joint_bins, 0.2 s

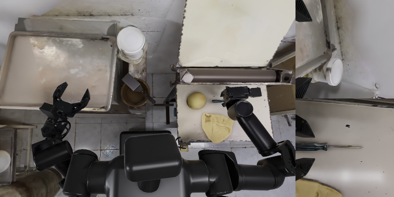R joints 18 -71 -3 -119 -146 -25 -83, 327 -482 65, 0 -18 -98, -100 -4 0, 42. L joints 23 8 51 -162 27 62 -41, 369 325 298, 92 -28 -28, -30 -95 -1, 103. Camera 158 11 1068, 18 -2 -98, -1 -100 2

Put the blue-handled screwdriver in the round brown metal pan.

128 128 128 128 128 128 128 105 128 128 128 128 128 128 128 255
